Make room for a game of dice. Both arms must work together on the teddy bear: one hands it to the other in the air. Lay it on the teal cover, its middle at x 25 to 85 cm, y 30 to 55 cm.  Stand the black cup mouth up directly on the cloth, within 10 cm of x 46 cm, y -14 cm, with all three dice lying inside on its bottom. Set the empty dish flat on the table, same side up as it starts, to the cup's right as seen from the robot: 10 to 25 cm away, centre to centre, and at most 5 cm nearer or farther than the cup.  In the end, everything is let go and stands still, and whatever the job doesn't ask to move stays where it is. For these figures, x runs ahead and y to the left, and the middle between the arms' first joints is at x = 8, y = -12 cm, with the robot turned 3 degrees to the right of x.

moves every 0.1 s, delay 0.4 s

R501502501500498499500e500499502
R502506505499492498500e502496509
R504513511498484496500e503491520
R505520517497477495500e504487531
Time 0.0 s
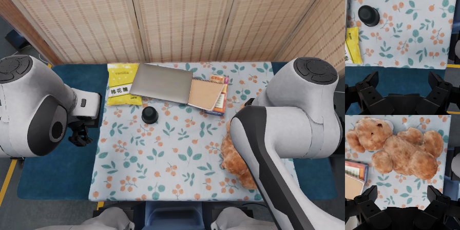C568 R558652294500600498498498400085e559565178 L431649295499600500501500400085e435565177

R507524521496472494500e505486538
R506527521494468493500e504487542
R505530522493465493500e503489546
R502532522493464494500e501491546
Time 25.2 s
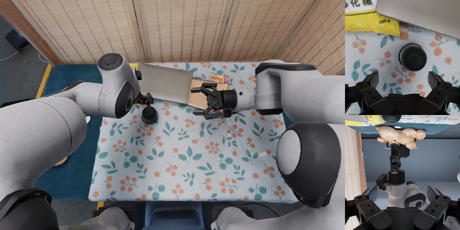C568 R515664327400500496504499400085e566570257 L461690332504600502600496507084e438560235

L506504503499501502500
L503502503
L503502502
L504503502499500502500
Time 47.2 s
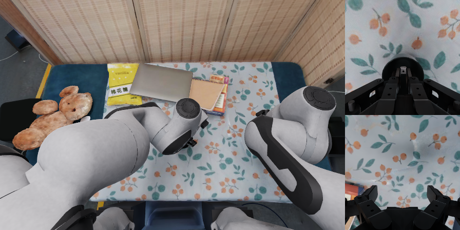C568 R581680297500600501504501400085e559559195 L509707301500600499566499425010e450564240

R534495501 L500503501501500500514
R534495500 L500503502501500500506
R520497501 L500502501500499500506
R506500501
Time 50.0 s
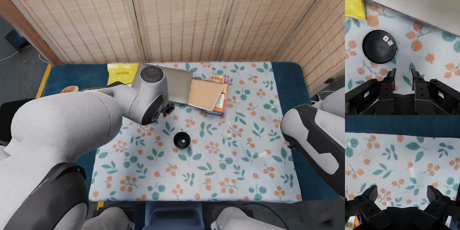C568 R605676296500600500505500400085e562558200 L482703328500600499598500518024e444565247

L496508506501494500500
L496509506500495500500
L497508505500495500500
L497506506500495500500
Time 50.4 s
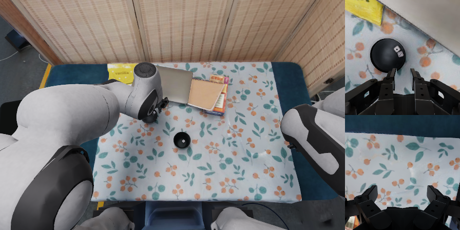C568 R605676296500600500505500400085e562558200 L477707334500600499593500537024e444568252

L497506504500496500500
L497507504500496500500
L498506504500497500500
L499503503
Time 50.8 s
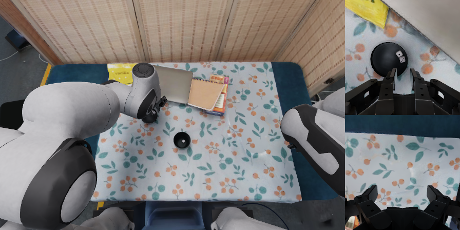C568 R605676296500600500505500400085e562558200 L475709336500600499590500544024e444569254

L501501502
hold
hold
hold
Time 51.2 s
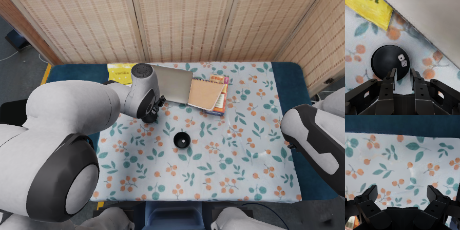C568 R605676296500600500505500400085e562558200 L474712337500600499588500547024e444570256

hold
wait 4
L499504501500493500500
L498508501500487500500
L498511501501490500500
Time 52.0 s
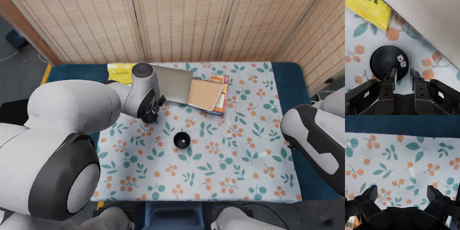C568 R605676296500600500505500400085e562558200 L474712337500600499588500548024e445571256

L499510501501495500500
L499508501
L499506501500499500500
L500506501
L500506500
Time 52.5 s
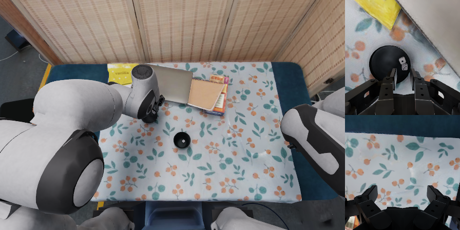C568 R605676296500600500505500400085e562558200 L473715337500600499581500559024e445572258

L500505500
L500504501
L500503501
L500502501501500500476
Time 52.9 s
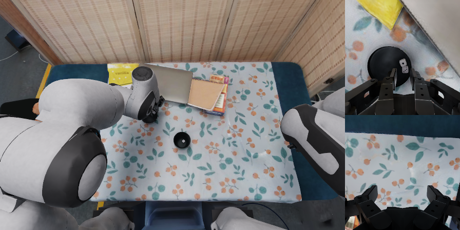C568 R605676296500600500505500400085e562558200 L473717337500600499580500560024e446573260

L500502500501500500476
L500502499500500501479
L499502498500500501489
L498502498500500501490
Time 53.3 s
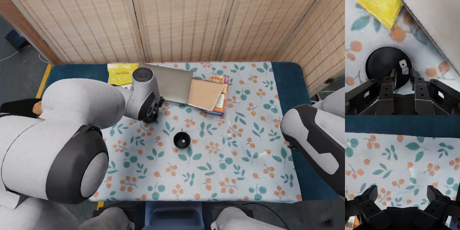C568 R605676296500600500505500400085e562558200 L473719338500600499580500560022e446574261

L498502499500500500490
L498502499500500500490
L498502499
L498502499
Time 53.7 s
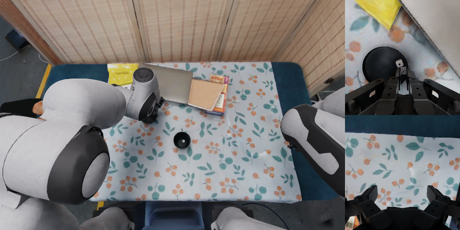C568 R605676296500600500505500400085e562558200 L474719338500600500580500560010e446574260

L499502499
L499502499
L499502499
L499502499
L499502499
L499502499
L498494499
L499486499
L501473497
L505464495
L513472485499496500490
L518483478499493500490
L524491474500493500490
L523489475501493499490
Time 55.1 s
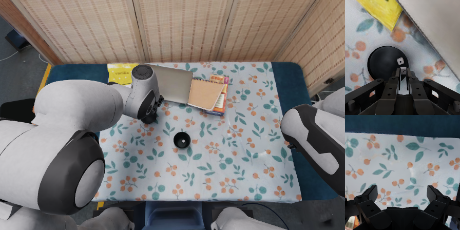C568 R605676296500600500505500400085e562558200 L473712337500600500580500560010e446571257

L521487476501493499490
L521489475501494500490
L523490476500494500490
L523490475500493500490
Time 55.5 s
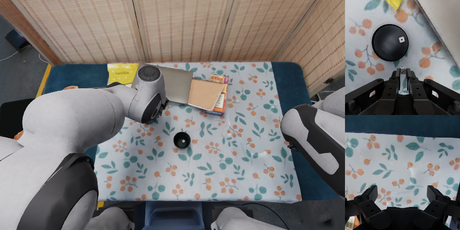C568 R605676296500600500505500400085e562558200 L481706329500600499574501567010e447566248

L521490476500493500490
L521491475501493500490
L521493476501494500490
L518495480500495500490
